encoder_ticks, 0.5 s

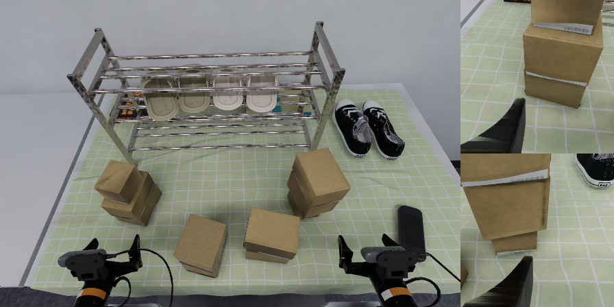R joints 2 1 3 -3 25 3, 172 -300 124, 91 1 -42, 2 -100 2, 100. L joints -2 0 2 11 25 -12, 171 317 119, 91 8 -41, 8 -100 -1, 100. Camera -5 7 749, 58 3 -82, 0 -100 -3
2071,2055,2077,2014,2334,2081,100,2028,2051,2073,2174,2336,1914,100

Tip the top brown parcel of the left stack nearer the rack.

2071,2055,2077,2014,2334,2081,100,2036,2261,1878,2156,2448,1975,100
